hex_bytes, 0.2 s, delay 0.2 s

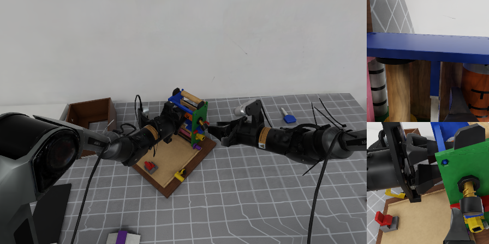R 79 452 372, -77 36 54, 64 36 68, 37. L -15 465 444, 65 19 74, 12 -98 14, 28. Camera 597, -2 75 66, 100 3 0

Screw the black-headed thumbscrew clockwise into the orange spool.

8007DD8027537EF66DA3D800800800800800800FFF
